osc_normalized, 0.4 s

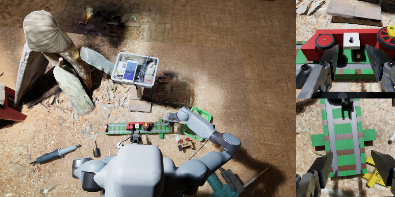R 413 -174 146, 2 33 -94, 100 -1 2, 59. L 343 78 140, 85 5 -52, 5 -100 0, 41. Camera 25 -30 1568, 40 1 -92, 3 -100 0

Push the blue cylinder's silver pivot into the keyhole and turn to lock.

[0.023, -0.289, -0.048, -0.071, 0.005, 0.036, -0.17, 0.001, 0.001, 0.001, 0.000, 0.000, 0.000, 0.19]
